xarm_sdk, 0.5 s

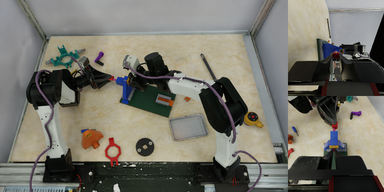R 368 57 104, 30 80 -51, 94 -34 3, 7. L 412 163 94, 42 -91 3, -3 3 100, 22. Camera -167 -35 953, 49 4 -87, 1 -100 -4
right.set_servo_cartesian([368.2, 57.1, 104.2, 176.8, -59.0, 72.9])
right.set_gripper_position(67)
left.set_servo_cartesian([412.0, 163.2, 94.0, 88.0, -0.8, 25.0])
left.set_gripper_position(216)

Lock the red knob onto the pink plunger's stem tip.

right.set_servo_cartesian([368.0, 57.2, 104.2, 176.9, -59.0, 72.9])
right.set_gripper_position(0)
left.set_servo_cartesian([409.4, 160.1, 95.0, 87.9, -0.9, 24.4])
left.set_gripper_position(0)
